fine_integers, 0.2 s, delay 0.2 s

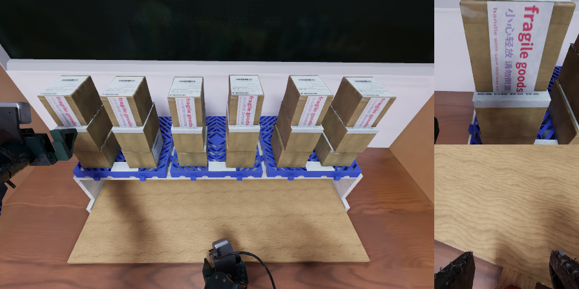R 234 12 78, 76 34 -56, 40 -92 -2, 57. L 403 404 399, 97 0 -24, 0 -100 1, 96. Camera 48 6 713, 71 2 -70, 2 -100 0
23367,1218,7778,-25500,-5188,-13562,5742,40323,40380,39913,24624,106,19334,9589

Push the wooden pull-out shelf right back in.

22052,531,4728,-26006,-5815,-12825,5645,40322,40389,39908,24621,103,19342,9616
